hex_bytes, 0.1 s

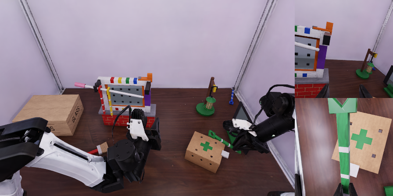R 310 522 353, -53 85 7, 21 5 98, 10. L 8 431 396, 31 -10 94, 92 -22 -33, 42. Camera 663, -1 64 77, 100 1 0

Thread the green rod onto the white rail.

8678478777E98697F7FFF7FC82B7F47FB8018068C3
